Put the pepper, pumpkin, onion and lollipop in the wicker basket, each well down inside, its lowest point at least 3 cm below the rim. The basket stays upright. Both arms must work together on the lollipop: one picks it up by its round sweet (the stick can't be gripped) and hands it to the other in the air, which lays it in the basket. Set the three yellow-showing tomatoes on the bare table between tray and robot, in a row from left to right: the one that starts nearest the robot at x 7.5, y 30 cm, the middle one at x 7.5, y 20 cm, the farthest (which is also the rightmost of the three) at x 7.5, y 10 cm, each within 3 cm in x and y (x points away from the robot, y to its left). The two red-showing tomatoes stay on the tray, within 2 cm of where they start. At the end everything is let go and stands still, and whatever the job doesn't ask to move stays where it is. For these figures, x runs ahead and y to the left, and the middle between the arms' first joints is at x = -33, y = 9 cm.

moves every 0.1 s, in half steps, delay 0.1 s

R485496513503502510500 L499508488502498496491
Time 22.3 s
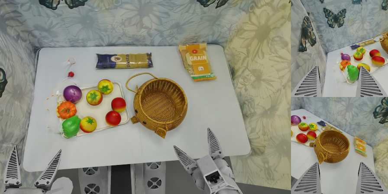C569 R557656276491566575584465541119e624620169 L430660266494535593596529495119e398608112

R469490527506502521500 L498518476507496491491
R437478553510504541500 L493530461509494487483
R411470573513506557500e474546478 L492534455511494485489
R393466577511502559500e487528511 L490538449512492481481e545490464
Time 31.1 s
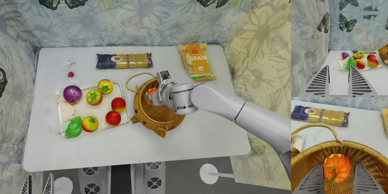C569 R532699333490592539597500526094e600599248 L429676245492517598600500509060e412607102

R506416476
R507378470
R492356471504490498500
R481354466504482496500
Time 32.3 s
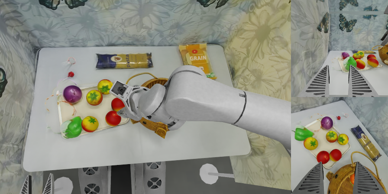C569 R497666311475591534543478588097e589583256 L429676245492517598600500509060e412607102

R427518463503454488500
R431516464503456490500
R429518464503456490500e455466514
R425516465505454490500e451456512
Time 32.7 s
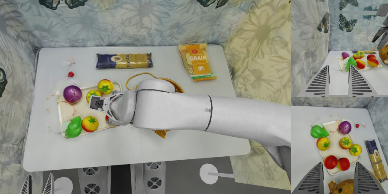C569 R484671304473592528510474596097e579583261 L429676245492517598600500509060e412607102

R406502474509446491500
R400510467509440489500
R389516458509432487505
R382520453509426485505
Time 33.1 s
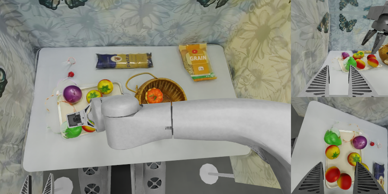C569 R467675298471593521470470591098e566576263 L429676245492517598600500509060e412607102

R393516457507434487500
R409514462507446489500e420506497
R438510476505464492500e446512497
R460510476500478496500
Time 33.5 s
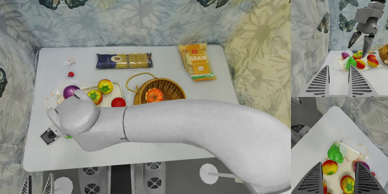C569 R448679291473595515433471568101e550574263 L429676245492517598600500509060e412607102

R479504488500488498500
R493502493
hold
hold
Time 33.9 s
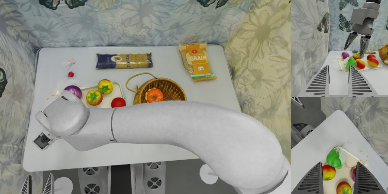C569 R445680289473596513428472563101e546575263 L429676245492517598600500509060e412607102

hold
R502520498
R504540496
R494564497498500498500
R486578501
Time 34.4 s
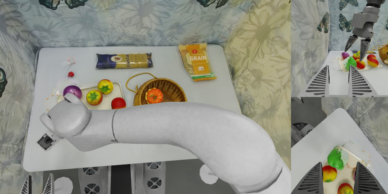C569 R445685289474596513427472563101e546578263 L429676245492517598600500509060e412607102

R482570500
R482558498
R486538501
R490524499
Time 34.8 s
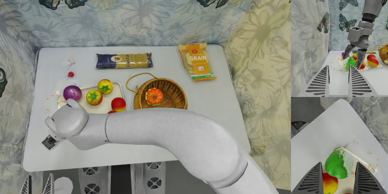C569 R443698290475596512427473563101e541586263 L429676245492517598600500509060e412607102

R494512499500500502491
R496504500500500500491
R498500502500500500462
R500500500500500500468
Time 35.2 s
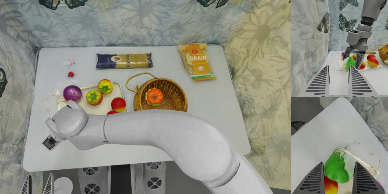C569 R442700290475596512427473563089e540589262 L429676245492517598600500509060e412607102

R500500500500500500475
R500500500500500500475
R500500500500500500475
hold
R502478498
R504456498
R512406501
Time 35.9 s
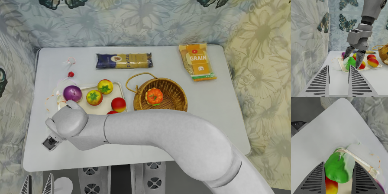C569 R442698290475596512427473562085e541586262 L429676245492517598600500509060e412607102

R524368504
R564370522498502498490
R601390533494504495490
R627418539490504497490e611460496
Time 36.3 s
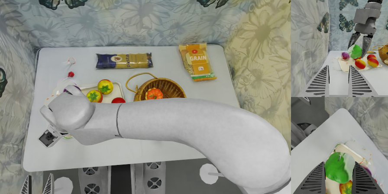C569 R449680290476597510426475563086e548574263 L429676245492517598600500509060e412607102

R641440542488504497490e615480490
R641448544488506497490
R643452545488506495490
R645458545488504495490
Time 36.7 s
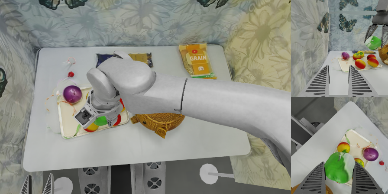C569 R480666298481598501427485567085e572568261 L429676245492517598600500509060e412607102

R646466547490504495490
R644478547490504497490
R645486545490504497490
R627520535490504495490
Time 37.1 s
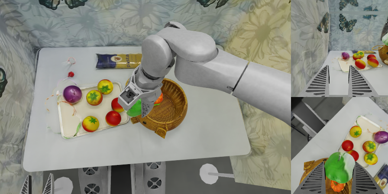C569 R511662306485599493428494569085e586569256 L429676245492517598600500509060e412607102

R608552524490504495490
R556582503492502497490
R511600489e500522504
R488598481e492514505
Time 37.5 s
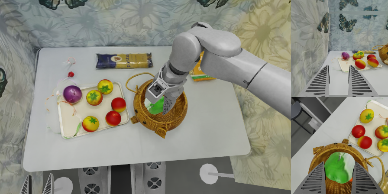C569 R528671310488599488429500571085e591575254 L429676245492517598600500509060e412607102

R477578482
R479568484
R489566489
R493552491
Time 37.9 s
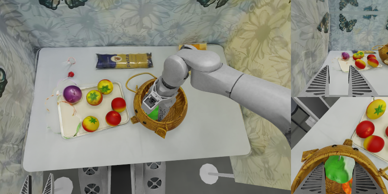C569 R525690306487598488429500570085e589579256 L429676245492517598600500509060e412607102

R496542496
R496528500
R498518502
R500508504502502500514e494490501
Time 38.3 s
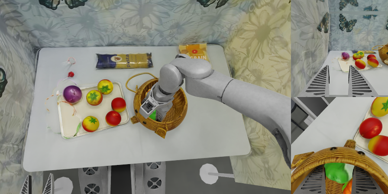C569 R524697305488598487429500570085e588583257 L429676245492517598600500509060e412607102

R502502504502502500509e496486502
R493492505502500502507
R492492501
R494494501
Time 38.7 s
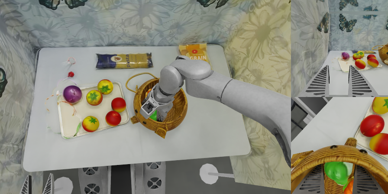C569 R525699305488599488429500570093e588582257 L429676245492517598600500509060e412607102

R494496501
R494496501
R496498502
hold
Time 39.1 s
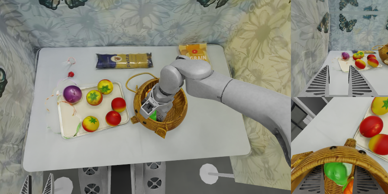C569 R525698305487598488429499571093e588581257 L429676245492517598600500509060e412607102

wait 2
R505478507
R511458513498500498500
R524412526
R525374534
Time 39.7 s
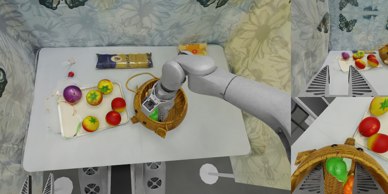C569 R527692307488598487429501571093e588579256 L429676245492517598600500509060e412607102

R511352539504508504500
R493350538503512506500
R441396533503530508500
R393444531503546512500
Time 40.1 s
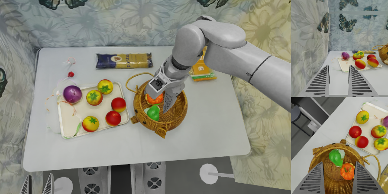C569 R527668312485598487432499573093e589571255 L429676245492517598600500509060e412607102

R374484521501550514500
R372504519501548514500
R372528513501550514500
R371542511499552514500
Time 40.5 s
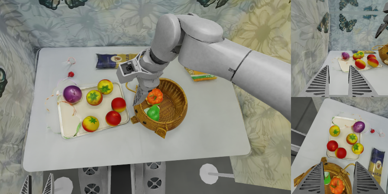C569 R502660318471596497461491592093e582567257 L429676245492517598600500509060e412607102

R385556506497548512500
R395564505497544512500
R405564504497542510500
R411560504497540510500
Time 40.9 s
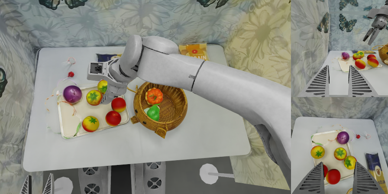C569 R473669322459591511502488599093e570576262 L429676245492517598600500509060e412607102

R416558501497536510500e445584511
R420558499497534510500e441592505
R426566496495534508500
R424562495497534508500
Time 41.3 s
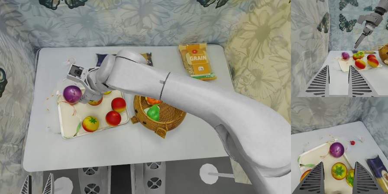C569 R455677326456587524529489595093e559590264 L429676245492517598600500509060e412607102

R442546493497524506500
R463536489496514504500
R482516494498506502500
R493508493
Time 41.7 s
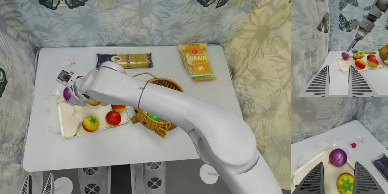C569 R445684326457585530544491589093e550599263 L429676245492517598600500509060e412607102

R498502498
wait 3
R490518503
R481534510
R473560516
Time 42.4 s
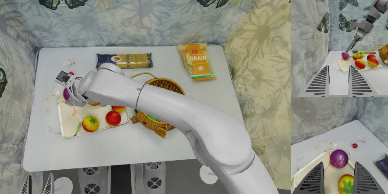C569 R443685326456585530545492589093e549600262 L429676245492517598600500509060e412607102

R466576519
R467570515
R471556511
R481538506
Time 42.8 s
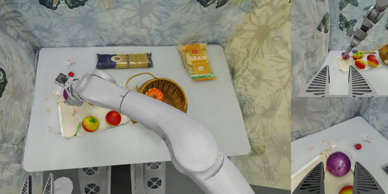C569 R437698331456585530545492589093e537607258 L429676245492517598600500509060e412607102

R490524503
R498514502500498498493
R502508500500500498493
R502504500500500500470
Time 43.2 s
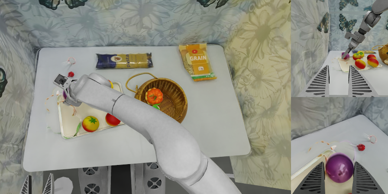C569 R434702331456585529545492589088e532609256 L429676245492517598600500509060e412607102

R504504500500500500473
R502502498500500500481
R502502498500500498481
R502502498500500500481
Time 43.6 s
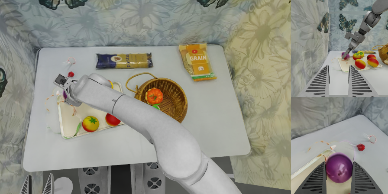C569 R434702332456585530545492589079e532610256 L429676245492517598600500509060e412607102

hold
Re496506498
Re494506495
R504506498
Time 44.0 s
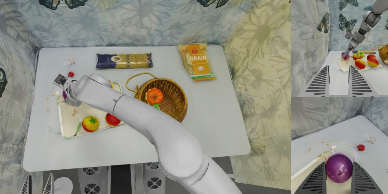C569 R434702332456585530545492589079e532610256 L429676245492517598600500509060e412607102

hold
hold
R504480498 L502500522
R506456497 L502502542498498500500
R518404496498500498490 L505504583496496498500
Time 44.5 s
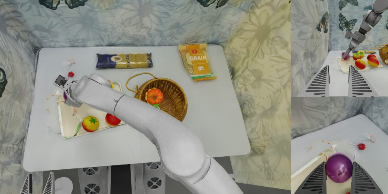C569 R435701330457585529544492589079e534609257 L429676247491518598600501509060e412610104

R531364495 L508504615
R575370497499498490490 L510498635498498498500
R615394494494496481490 L510498639496498500500
R639420494490494477490 L509496643496498500495
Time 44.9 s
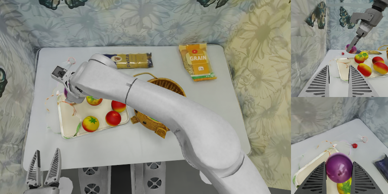C569 R446681326461589525542493590079e543596262 L430679269489522597599499511060e411627113

R647438495490494475490e557430511 L509496647496496500495
R657448498490494473490e558432505 L508496641494494497500
R655452494490494475490 L505500631490492497500
R651448495490496475490 L504504617484490497500
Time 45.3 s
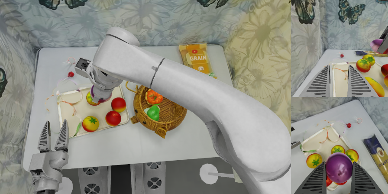C569 R473672323476596515537495593079e553584264 L432681293487527595599499514055e412647132

R651448493490494475490 L504506609482488494500
R647454493492494475490 L505510605479486492500
R643460494492492477490 L507512605477484492500
R643472493490492477490e540438479 L512512612475484492500
